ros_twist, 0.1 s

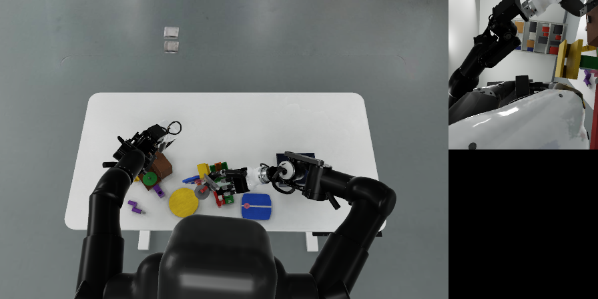R 356 11 224, 16 98 10, 12 8 -99, 15, tips -19 119 200, -20 161 220, -32 110 174, -53 115 167, -72 125 156. L 528 190 74, -23 14 -96, 81 -53 -27, 0, tips 30 123 189, 32 159 196, 39 126 149, 60 131 142, 82 135 135. Camera 15 -40 1221, 40 1 -92, -2 -100 -2

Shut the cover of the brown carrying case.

right_twist: {linear: {x: 0.000, y: 0.000, z: 0.000}, angular: {x: 0.00, y: 0.00, z: 0.00}}
right_gripper: {position: 0.000}
right_thumb: {thumb_x: 0.000, thumb_y: 0.000, thumb_z: 0.000}
right_index: {index_x: 0.000, index_y: 0.000, index_z: 0.000}
right_middle: {middle_x: 0.000, middle_y: 0.000, middle_z: 0.000}
right_ring: {ring_x: 0.000, ring_y: 0.000, ring_z: 0.000}
right_little: {little_x: 0.000, little_y: 0.000, little_z: 0.000}
left_twist: {linear: {x: 0.006, y: -0.004, z: -0.013}, angular: {x: 0.00, y: 0.00, z: 0.00}}
left_gripper: {position: 0.000}
left_thumb: {thumb_x: 0.000, thumb_y: 0.000, thumb_z: 0.000}
left_index: {index_x: 0.000, index_y: 0.000, index_z: 0.000}
left_middle: {middle_x: 0.000, middle_y: 0.000, middle_z: 0.000}
left_ring: {ring_x: 0.000, ring_y: 0.000, ring_z: 0.000}
left_little: {little_x: 0.000, little_y: 0.000, little_z: 0.000}
